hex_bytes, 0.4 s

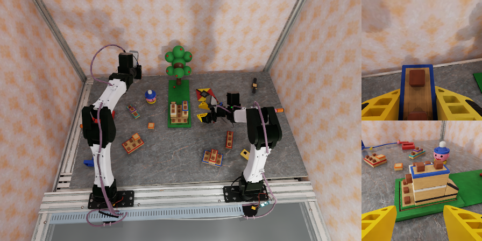R 104 864 582, -95 25 18, 19 1 98, 56. L -245 756 785, -2 52 85, 99 10 -4, 31. Camera 956, 0 85 52, 100 0 0

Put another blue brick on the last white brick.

80080080080080080066E71AA5773B7D97AB7A4FFF
